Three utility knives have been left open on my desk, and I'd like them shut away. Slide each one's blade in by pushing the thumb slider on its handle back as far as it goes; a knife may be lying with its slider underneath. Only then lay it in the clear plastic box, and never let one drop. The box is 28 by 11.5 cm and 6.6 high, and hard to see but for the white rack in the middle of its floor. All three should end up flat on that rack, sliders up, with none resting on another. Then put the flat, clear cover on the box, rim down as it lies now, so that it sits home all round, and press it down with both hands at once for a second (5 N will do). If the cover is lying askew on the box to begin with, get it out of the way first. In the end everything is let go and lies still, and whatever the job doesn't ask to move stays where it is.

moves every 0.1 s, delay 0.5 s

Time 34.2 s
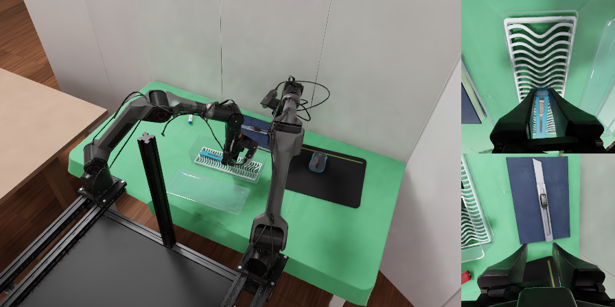C546 R544743514489597521553488584045 L501760487499600499462499408023

R501505509502498497460
R503509518504497494460
R505513524506496491472
R504517527506494490492
R502518529507493490500
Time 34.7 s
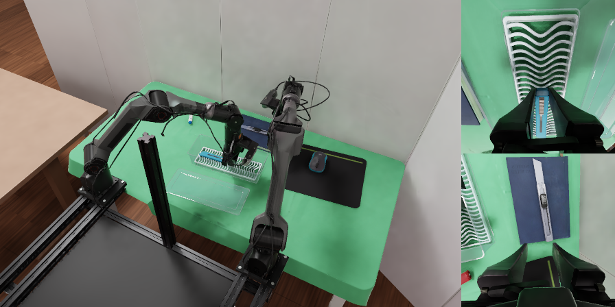C546 R544743514489597521553488584045 L501760487500600499462499407023

R501517530507493490500
R502516530507493489500
R502515530507493489500
R500511521505495493500
R498507512503497496500
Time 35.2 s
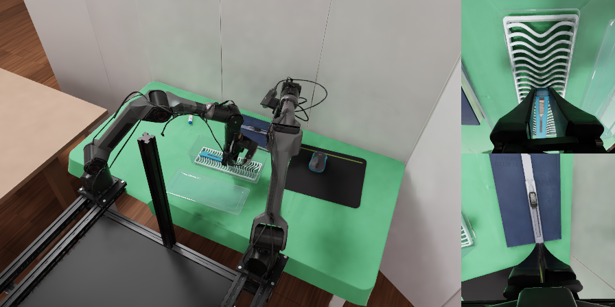C546 R547746522497596527548477585000 L501760487500600499462499407023

R497504506501498498500
R496502504
R495510503
R495518501
R496524501
